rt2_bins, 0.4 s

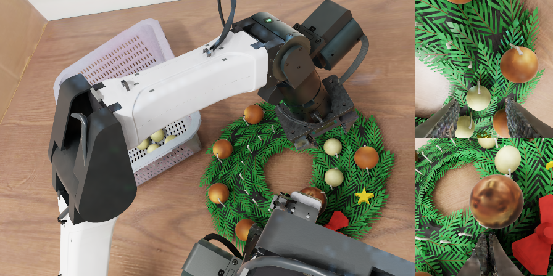R 206 -15 31, 76 0 -65, -24 -93 -27, 0. L 352 -58 63, 6 -10 -99, 47 -87 11, 44. Camera -2 -201 699, 43 44 -79, 21 -90 -39

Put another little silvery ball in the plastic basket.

0 128 127 128 127 128 128 255 128 127 120 129 129 128 132
